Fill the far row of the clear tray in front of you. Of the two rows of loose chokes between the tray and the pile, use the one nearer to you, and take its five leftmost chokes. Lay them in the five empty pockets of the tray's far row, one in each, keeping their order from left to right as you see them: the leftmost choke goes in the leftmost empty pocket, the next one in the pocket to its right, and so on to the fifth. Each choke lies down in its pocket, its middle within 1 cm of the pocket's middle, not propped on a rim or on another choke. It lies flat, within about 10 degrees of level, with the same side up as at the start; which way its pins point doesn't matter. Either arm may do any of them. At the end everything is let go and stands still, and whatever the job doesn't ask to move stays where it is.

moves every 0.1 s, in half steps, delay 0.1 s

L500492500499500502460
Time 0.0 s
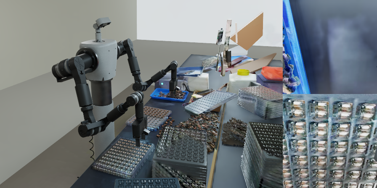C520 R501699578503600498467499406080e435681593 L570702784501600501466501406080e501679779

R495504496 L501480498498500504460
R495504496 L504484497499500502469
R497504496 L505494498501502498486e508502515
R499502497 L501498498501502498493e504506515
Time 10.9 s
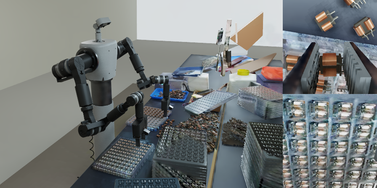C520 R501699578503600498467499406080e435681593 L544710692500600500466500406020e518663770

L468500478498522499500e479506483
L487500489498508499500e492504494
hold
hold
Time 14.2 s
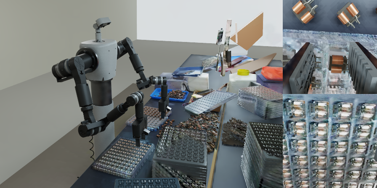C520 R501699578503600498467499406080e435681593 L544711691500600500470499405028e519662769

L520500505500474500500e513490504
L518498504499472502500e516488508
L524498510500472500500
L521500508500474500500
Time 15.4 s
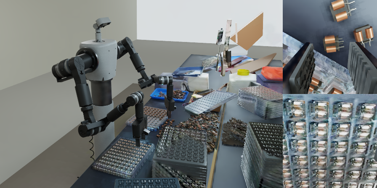C520 R501699578503600498467499406080e435681593 L553711694499600499518499402028e522660771

L511504505502490501500
L504506502500494500500
L500506500500496500500
L500508500
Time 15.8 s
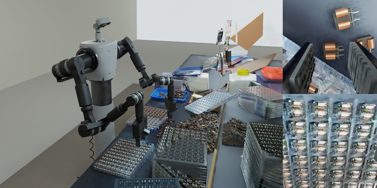C520 R501699578503600498467499406080e435681593 L555712694500600500525500403028e523659772

L501506498500496500500
L498504499e508496506
L498504499e510494507
L503504504
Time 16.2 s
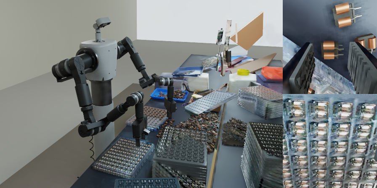C520 R501699578503600498467499406080e435681593 L554714694499600500527500404028e524659772

L501504503
L500504500
L500504500
L500504500
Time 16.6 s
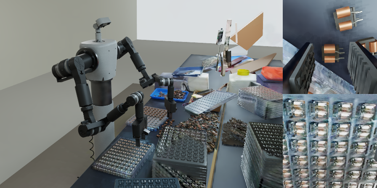C520 R501699578503600498467499406080e435681593 L555714694499600500527500404028e524659773

L500506500
L500506500
L500504500
L500504500
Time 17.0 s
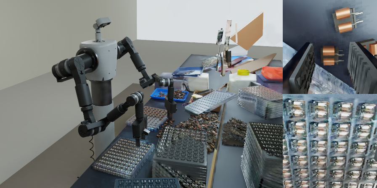C520 R501699578503600498467499406080e435681593 L555715694499600500527500404028e524659773

L500504500
hold
hold
hold
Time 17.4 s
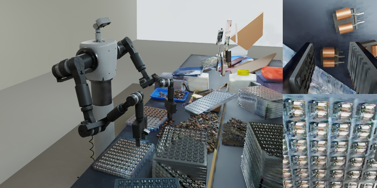C520 R501699578503600498467499406080e435681593 L555716694499600500528500404028e524659773

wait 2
L499506502500498500500
L497510501
L497510501
L499510502
L499512502
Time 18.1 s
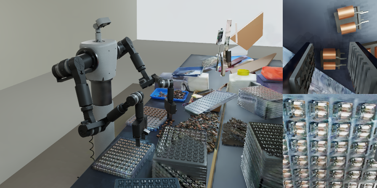C520 R501699578503600498467499406080e435681593 L555718694499600499528500404028e523660773

L499512502
L500506500500500500487
L500502500500500500487
L500500500500500500494
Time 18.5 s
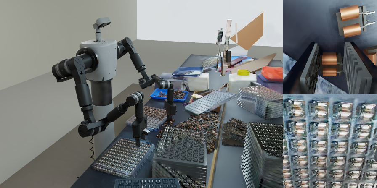C520 R501699578503600498467499406080e435681593 L554719694499600499528500404020e523660773

hold
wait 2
L500494500500500500506
L500488500
L500486500
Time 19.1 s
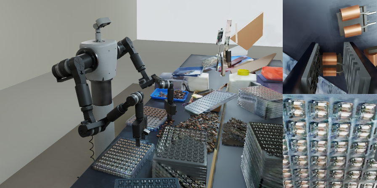C520 R501699578503600498467499406080e435681593 L554719694499600500528500404020e523660773

L500486500
L501484498
L501484498
L501482498
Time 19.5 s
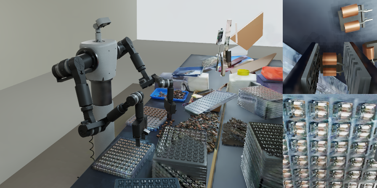C520 R501699578503600498467499406080e435681593 L554717694499600500528500404020e524660773

L500480500
L500478500
L501478498
L503480499
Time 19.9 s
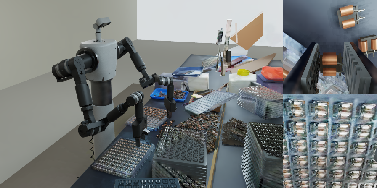C520 R501699578503600498467499406080e435681593 L554712695499600500528500404020e524659773

L501480498
L501488498
L501496498
hold
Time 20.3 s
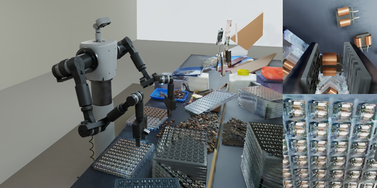C520 R501699578503600498467499406080e435681593 L554710694499600500528500404020e525657772

hold
L495500497500504500500e497502496
L485502490500516500500e491504491
L470504479500532500500e482506482
L458506471500544500500e475510474
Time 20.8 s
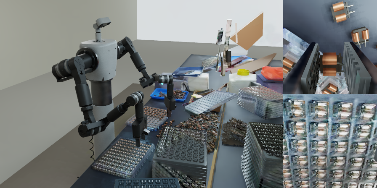C520 R501699578503600498467499406080e435681593 L552709692500600500515500401020e523658770

L449508467500550500500e470510470
L446506465500552500500e468510469
L446504465499552502500e468508469
L451502468499546502500e471506473
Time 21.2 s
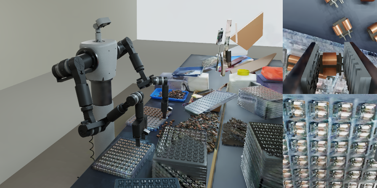C520 R501699578503600498467499406080e435681593 L542710685500600499475499403020e518660765

L460500476500536500500e477504478
L476500486500520500500e485502486
L492500494500506500500e494500495
hold
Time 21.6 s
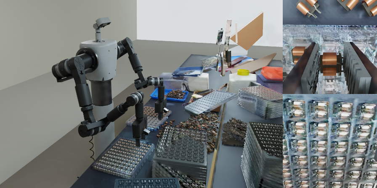C520 R501699578503600498467499406080e435681593 L536710682500600499459499409020e514661762

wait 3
L498502499
L498504499499502502500
L500506500
L500506500
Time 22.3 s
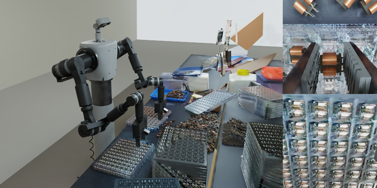C520 R501699578503600498467499406080e435681593 L536710682500600499458499409020e514661762

L500504500e512492503
L500504500e513492504
L503504504
L500504500502502501500
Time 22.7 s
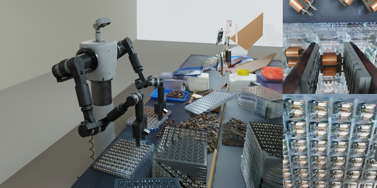C520 R501699578503600498467499406080e435681593 L536712682499600499458499409020e515660763

L500506500
L500504500
L500504500
L500506500
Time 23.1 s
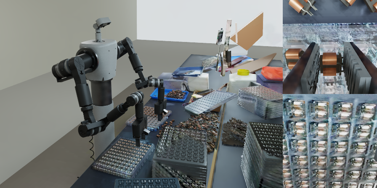C520 R501699578503600498467499406080e435681593 L536713682498600500457499410020e515660763

hold
hold
hold
hold
L500500500499500497514
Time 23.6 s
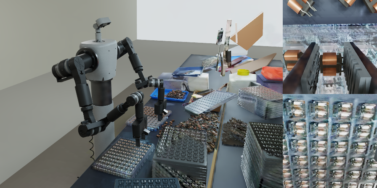C520 R501699578503600498467499406080e435681593 L536713682498600500457499410020e515660763

L500498500499500497508
L502490501
L506482501
L515486501499490497500
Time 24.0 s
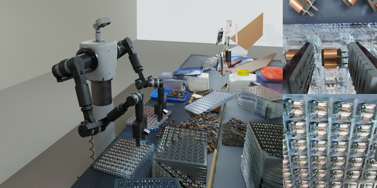C520 R501699578503600498467499406080e435681593 L536713682499600500457500410029e515660763

L521494501499482497500
L521498503500474500500
L521498503500468500500
L521498501500466500500e512490503
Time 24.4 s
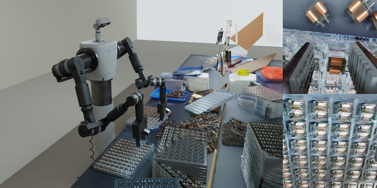C520 R501699578503600498467499406080e435681593 L540711683500600500472500404029e516659762

L521498501500466500500e515488505
L528498507499466497500
L522498504499468497500
L513500502500482500500
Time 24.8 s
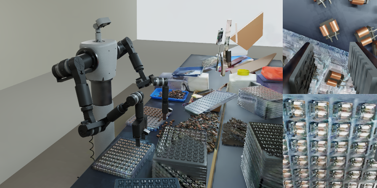C520 R501699578503600498467499406080e435681593 L545711684500600500501500400029e518658762

L511498501500484500500e513488504
L515498501501476498500e517486506
L519498502501478498500
L513502502500480500500
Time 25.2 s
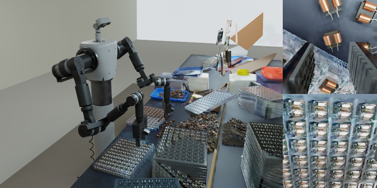C520 R501699578503600498467499406080e435681593 L548711684499600500516501401029e519656763

L512504503499480497500
L510504503499482497500e512494508
L508504502500486500500e516488508
L510504503501492498500
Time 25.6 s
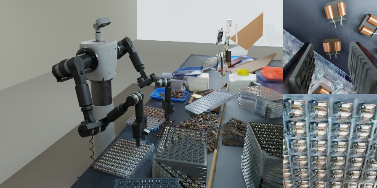C520 R501699578503600498467499406080e435681593 L549712684499600500528500404029e520656763

L504506500501494498500
L500506500
L500506500500496500500
L500506500
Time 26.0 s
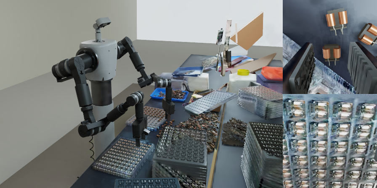C520 R501699578503600498467499406080e435681593 L550713684500600500532500405029e521655763

L500506500498496499500e508498506
Le510496507
L504502502
L502502501
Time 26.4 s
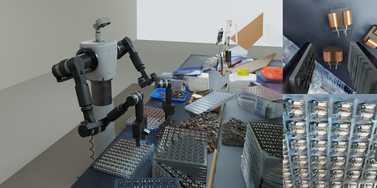C520 R501699578503600498467499406080e435681593 L550715684499600500535500406029e522655764

L502504501
L500504500
L500504500
L500504500
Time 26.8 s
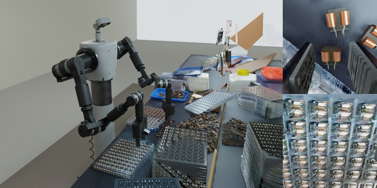C520 R501699578503600498467499406080e435681593 L550715684499600499534500406029e522655764

L500504500
L500504500
L500504500
L500504500
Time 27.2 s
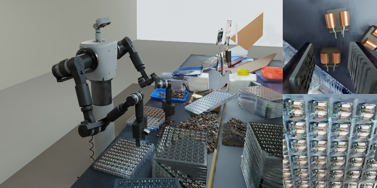C520 R501699578503600498467499406080e435681593 L550716684499600499535500406029e522655764

hold
hold
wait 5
L500504500
L500508500
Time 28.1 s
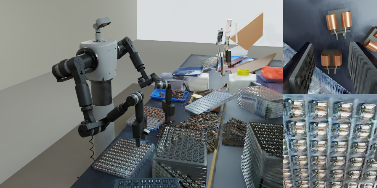C520 R501699578503600498467499406080e435681593 L550716684500600500535500406029e521656765

L500510500
L500510500
L498508499
L498508499
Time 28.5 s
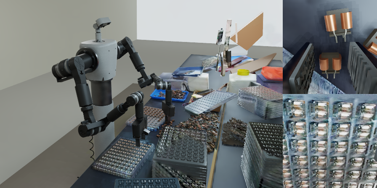C520 R501699578503600498467499406080e435681593 L550718684500600499535499406029e521656765

L499506502502502501485
L499502502502502501485
L501500498500500500494
hold
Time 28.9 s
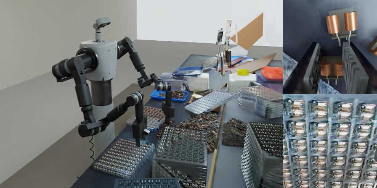C520 R501699578503600498467499406080e435681593 L550720684500600500534500406018e521656764

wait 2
L500494500500500500506
L500488500
L501486498
L503486499
L502484501
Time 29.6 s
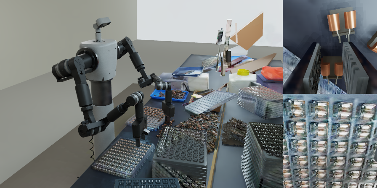C520 R501699578503600498467499406080e435681593 L550718684499600501534501406018e521656764

L500484500
L501484498
L501480498
L501478498
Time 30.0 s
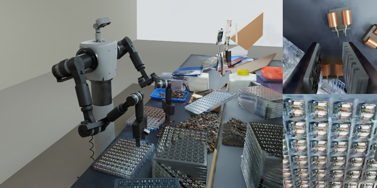C520 R501699578503600498467499406080e435681593 L550715684499600501534501406018e522655764

L501480498
L502480501
L502480501
L501488498
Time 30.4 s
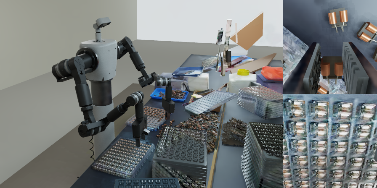C520 R501699578503600498467499406080e435681593 L550710684499600501534501406018e523653764

L501496498
hold
hold
L498500499500496500500e498502499
L491502496500488500500e495504497
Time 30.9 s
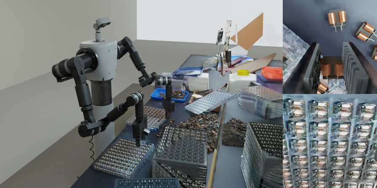C520 R501699578503600498467499406080e435681593 L550709684500600501535501406018e522653763

L481504493500480500500e489508495
L473504491500470500500e486512493
L465506490500462500500e480514490
L461506488500460500500e478516490
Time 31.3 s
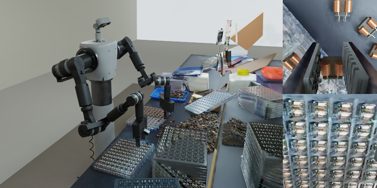C520 R501699578503600498467499406080e435681593 L546709683500600500556500417018e520655762

L458506486500458500500e477516489
L460504487500456500500e477516489
L460504487499458502500e476516490
L464504487497462501500e478514491
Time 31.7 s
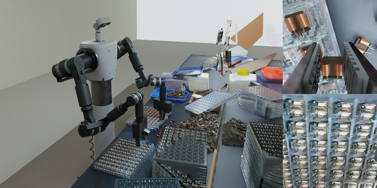C520 R501699578503600498467499406080e435681593 L538710680500600501578501437018e516658760

L469502490498468499500e481512493
L477502493500476500500e486508493
L487500496500486500500e491504496
L494500499e496502498
